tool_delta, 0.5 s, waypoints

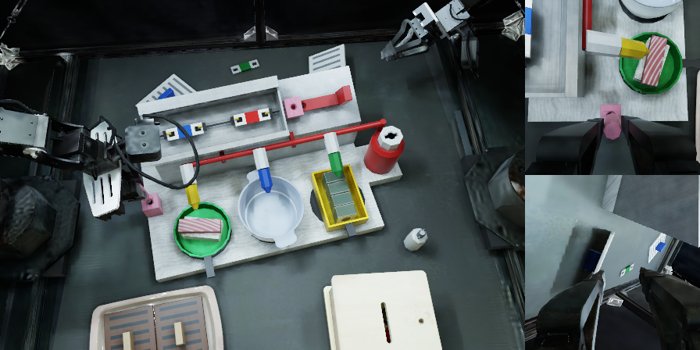R 234 688 579, -73 63 -27, -51 -76 -40, 30. L -223 680 292, 36 93 7, 23 -2 -97, 16. Camera 805, -2 91 42, 100 2 0

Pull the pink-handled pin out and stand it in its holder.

R474479524494477531501 L499499501500499500484
